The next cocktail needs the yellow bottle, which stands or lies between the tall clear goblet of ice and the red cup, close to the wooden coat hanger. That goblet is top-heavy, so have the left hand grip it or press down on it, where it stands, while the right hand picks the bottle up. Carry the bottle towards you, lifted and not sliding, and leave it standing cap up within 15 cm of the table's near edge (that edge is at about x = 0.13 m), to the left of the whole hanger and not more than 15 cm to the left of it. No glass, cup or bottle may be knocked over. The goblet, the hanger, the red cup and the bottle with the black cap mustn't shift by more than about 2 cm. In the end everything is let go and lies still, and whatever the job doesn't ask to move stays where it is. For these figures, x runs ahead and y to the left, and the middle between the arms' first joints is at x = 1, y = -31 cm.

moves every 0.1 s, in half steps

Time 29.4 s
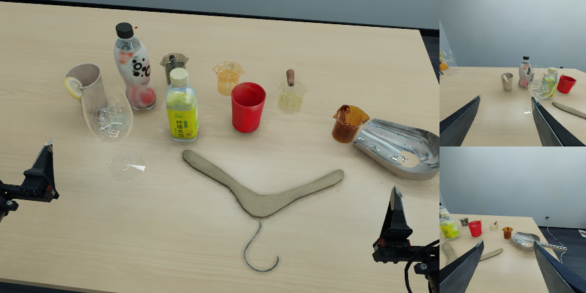C552 R575607316504496600600499496088 L427610338514499599599499486088

R482502517495494497500 L513500508495514507500
R466504531491488493500 L527502516489528512500
R444496550486480486500 L535492517492540513500
R434486564485474482500 L536484515496542513500
R421488574483464480500 L534484513496544513500
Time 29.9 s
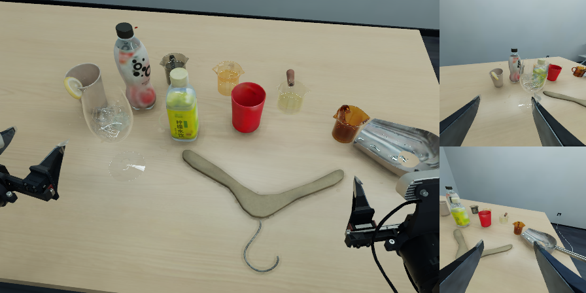C552 R563612327488514598599492513088 L431612342535512593593502464088

R416490576479456479500 L534486513495546511500
R412492575479448479500 L532488512497546506500
R413498571477446479500 L532488512499546504500
R414508565475444481500 L532488512500546502500
R414510563475442483500 L532490512502546500500
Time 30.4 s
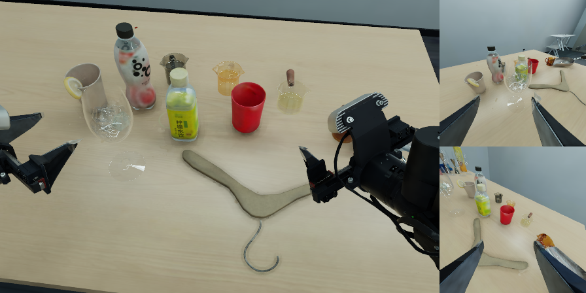C552 R543612346456537582584484553088 L438611346565518574575500434088

R414512561478440485500 L536490515503544495500
R411512559478438487500 L539490517505544491500
R408514561477436491500 L526488511505528495500
R406514564477436495500 L512488500506514499500
R402516562478440499500 L504492497504504499500
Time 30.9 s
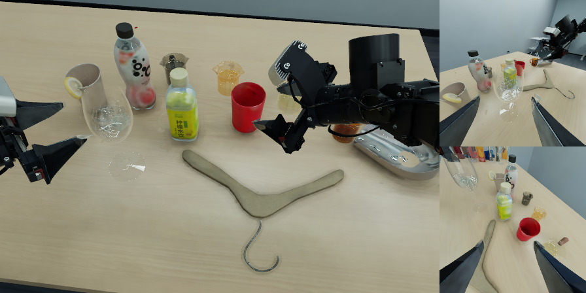C552 R521615366428553545549492587088 L443610349579515559560498420088

R396516563480442501500 L502496498
R401518554484456502500 L502496498
R409520543486468504500
R427520526490482503500
R439518515494492503500
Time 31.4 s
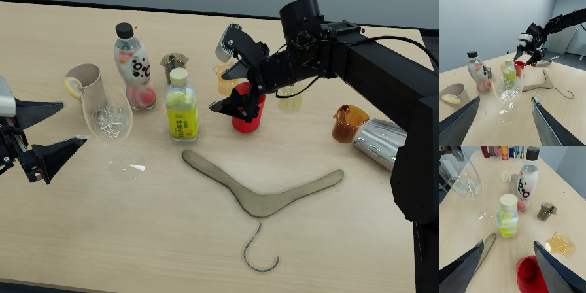C552 R500622380420556519524501597088 L443610349580515559559498420088

R466506503
R486496500
R498492502
R500492502
R500492500
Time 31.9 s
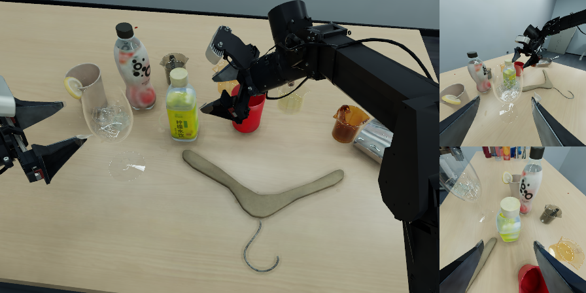C552 R497623380419556518523502597088 L443610349580514558559498419088

R500494500
R500496500
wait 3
R482508499 L523508519
R464520499 L545514536
R467518498 L531510532
R466530501 L527504533
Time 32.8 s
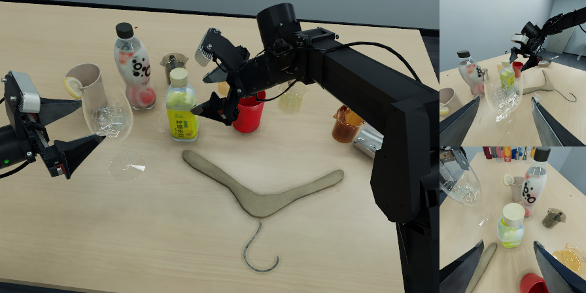C552 R492624380418555518523502597088 L450612353581515557558497418088

R463534509 L538504537
R455538512 L533504536
R451536509 L520498529
R459528510 L508496517502496502480
R467524511 L501496510502498502480
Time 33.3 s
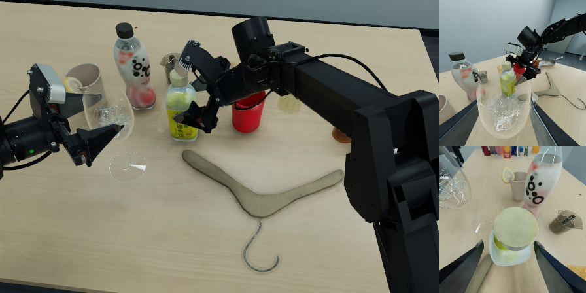C552 R483632382419556518523502597088 L456613358580515558559498419079

R483516508502500500460 L499502504502498502489
R492508503502500500460 L501504504502500500491
R498486502502500500460 L501504504502498500491
R498470500500500500460 L498504502502498502491
R496468501500500500460 L499504504
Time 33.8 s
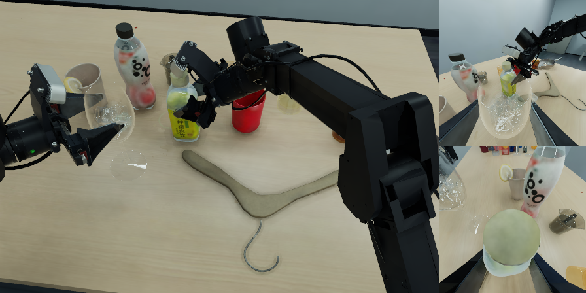C552 R482632382420558518525503597058 L456613358581514558558498419078

R492460499503498504460 L499504504
R492460499505496503490 L497504505
R492462499505496503490 L497504505
R490464499505496505490 L498504502
R490468499505496505490 L498504502
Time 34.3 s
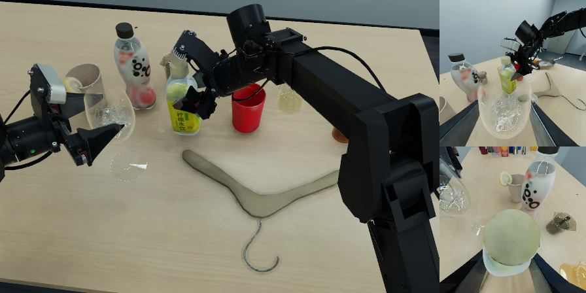C552 R483627383421558519525503597058 L456613358581514557558498419078

R490468497505496505490 L498504502
R490466499505496505490 L496504503
R490470497505496505490 L496504503
R490474499505496505490 L498502502
R490480497505496505490 L498502502
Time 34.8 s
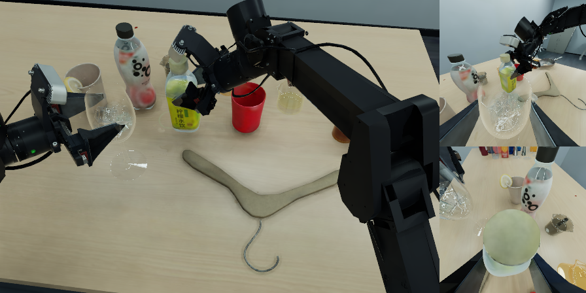C552 R483625383421558518525504597058 L457613358581514557558499418078

R490480497505496505490 L496504503
R490480499505496505490 L498504502
R490480499505496505490
R492482499505496505490
R494486499503496506490
R496490499
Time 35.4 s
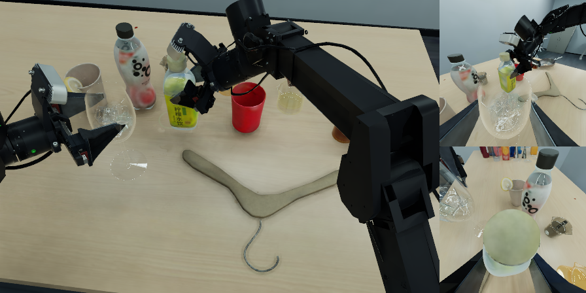C552 R482623383420557518524503597058 L457613358581514557558499419078

R496492499
R498494500
hold
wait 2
R501498490
R501498482
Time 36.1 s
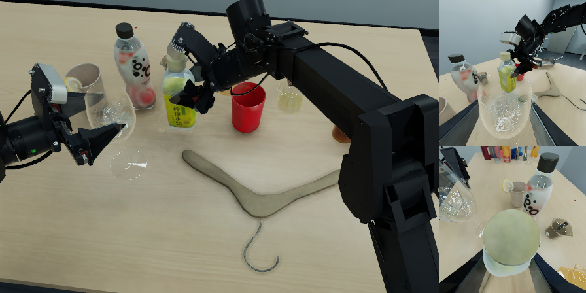C552 R482623382419556518523503597058 L457613358581514558558500419078

R500496458500496498490
R499494437
R501494417502492500490
R500494411502492500490
R501494409502490500490
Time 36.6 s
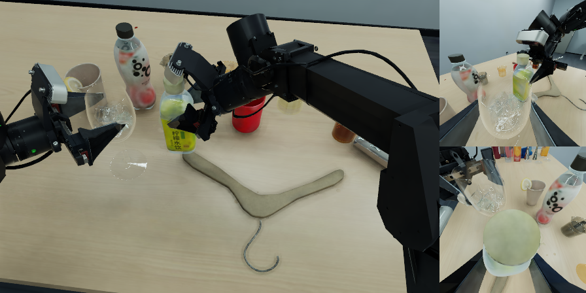C552 R482621364419557513518504598058 L457613358580514558558500419078

R501494407502490500490
R495496408502490500490
R491500406500488500490
R481502410500488500490
R475504411500490498490
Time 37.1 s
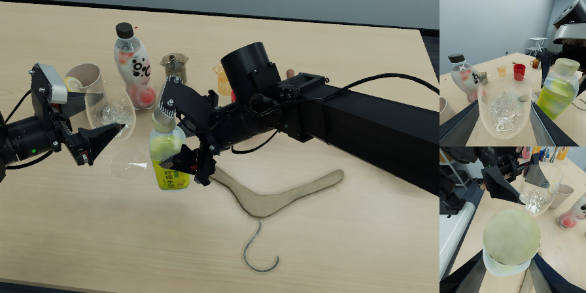C552 R479619341417556505508503600057 L456613358580514558558500419078

R464506418502490498490
R458508427502494498490
R454512444502496498490
R453514452501498496490
R456522462502500498490
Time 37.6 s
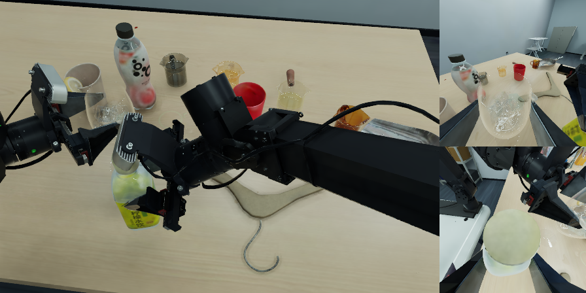C552 R467619323416555498498501600057 L456613358580514558558500419078

R459530465501502496490
R466538474501502496490
R471546482
R485554492
R490554497499504496490
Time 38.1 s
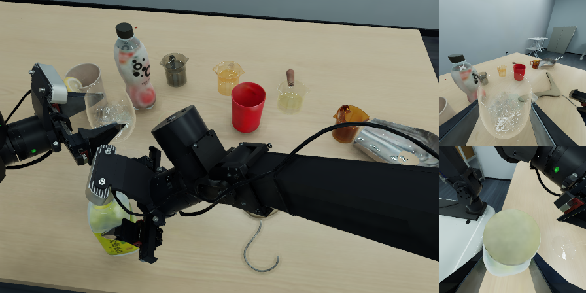C552 R460626316417555496496501600057 L456613358580514558558500419078

R494548503
R497546505502504498490
R501538504501506496490
R501534506501506496490
R503528508501506496490
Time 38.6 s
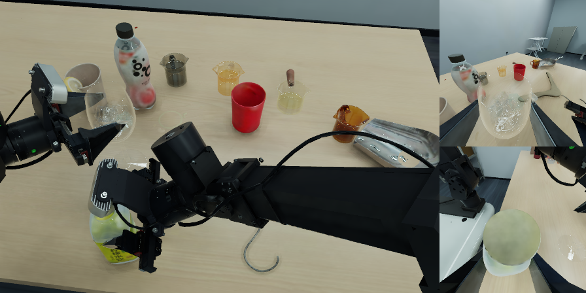C552 R459632315416555496496501600057 L456613358580514558558500419078

R503524508501504496490
R505520505499504496531 L498502500498500500514
R505516503499504496531 L498502500498500500511
R506516503499504496525 L503496495498504498508
R510524503499506490507 L513478490505510493500
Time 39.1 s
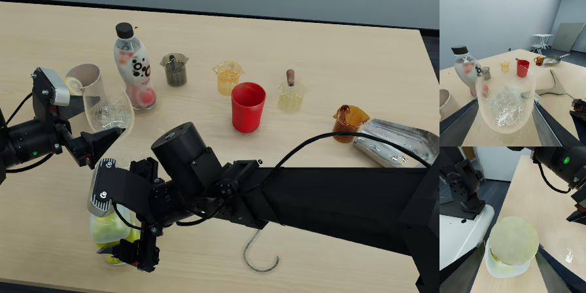C552 R458631315415552496495500600086 L455616359578518560562498421087

R512526502497506490500 L511478490505510493500
R512530502496506488500 L507482495505506495500
R512530502496506488500 L506490497
R512530502496506488500 L502494500
R511526505499506490500
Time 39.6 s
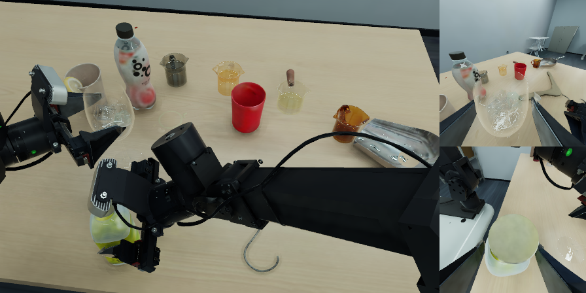C552 R458632316416554497496500600086 L456614359580515558559499419087

R508522503499504492500
R506516501
R502510500
R500504500
hold
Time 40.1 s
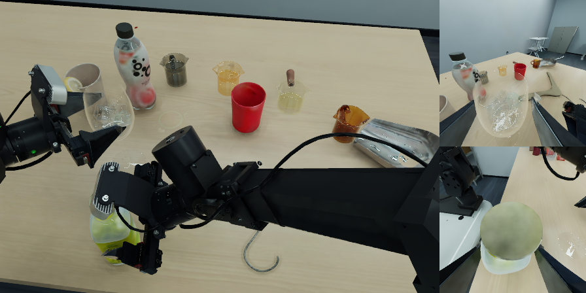C552 R459634316417556498498501600086 L456614359580514558559499419087

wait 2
R522482501 L482498486
R542464500 L464494475
R563444501 L450496459
R571436500 L443500451
R566444495 L447502453
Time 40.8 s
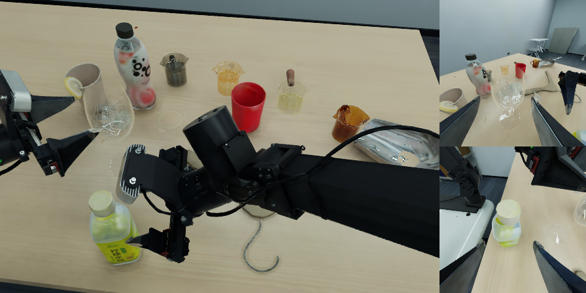C552 R471624317417556499499500600086 L445610352579513559560500420087

R560450494 L456504458494504501500
R535472493 L478508473494504501500
R513488492 L494508487
R499496494 L501506496
R499494496 L502504498
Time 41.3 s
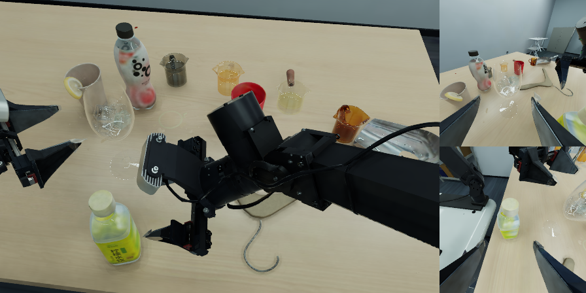C552 R477620317418557499499501600086 L441611348580514558559499419087

R499494496
R499494496
R500494498
R500496498
R500496500
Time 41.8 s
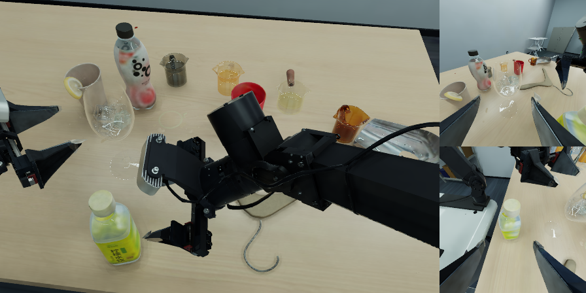C552 R477620316417556497498502600086 L441611347580515558559499419087

hold
hold
hold
hold
hold
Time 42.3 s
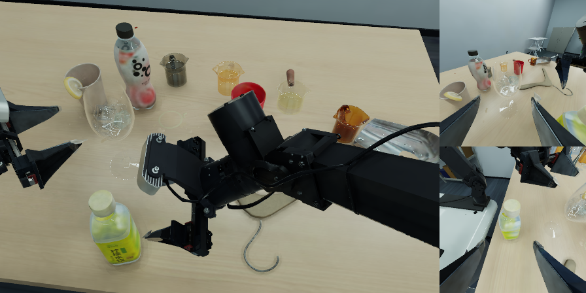C552 R477619316417556497498501600086 L441611347580515558559499419087

hold
hold
hold
hold
hold
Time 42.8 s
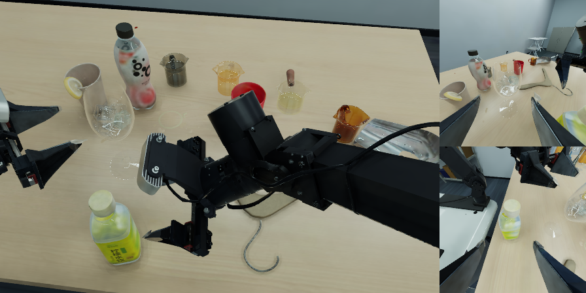C552 R477619316417556497498501600086 L441611347580515558559499419087

done
